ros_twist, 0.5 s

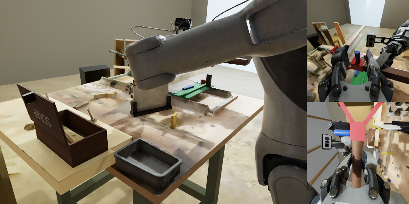R 404 -115 238, 43 90 1, 0 1 -100, 26. L 458 -97 289, 39 -92 4, -92 -39 -4, 40. Camera -155 789 427, 64 -67 -37, -73 -69 0

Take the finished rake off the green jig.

right_twist: {linear: {x: 0.000, y: 0.000, z: 0.000}, angular: {x: 0.00, y: 0.00, z: 0.00}}
right_gripper: {position: 0.000}
left_twist: {linear: {x: -0.023, y: 0.054, z: 0.002}, angular: {x: 0.00, y: 0.00, z: 0.00}}
left_gripper: {position: 0.040}
